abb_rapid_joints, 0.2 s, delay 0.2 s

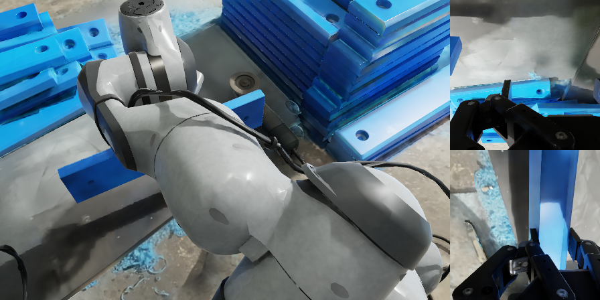R joints -55 -39 68 -137 39 115 83, 437 -127 226, 3 -1 -100, 100 -6 3, 34. L joints 2 -64 8 -162 4 125 8, 343 316 365, 46 -1 -89, 3 100 1, 88. Camera -86 37 937, 48 -29 -83, -52 -86 0
T_ROB_R: MoveAbsJ [-55.2,-38.6,67.6,-136.6,39.3,115.4,83.3], vmax, fine, tool0;
T_ROB_R: g_MoveTo 34.4;
T_ROB_L: MoveAbsJ [1.6,-64.4,7.6,-161.7,4.1,124.7,7.8], vmax, fine, tool0;
T_ROB_L: g_MoveTo 87.6;

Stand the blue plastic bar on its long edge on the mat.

T_ROB_R: MoveAbsJ [-67.5,-31.8,82.3,-127.4,36.7,120.3,84.0], vmax, fine, tool0;
T_ROB_R: g_MoveTo 0.3;
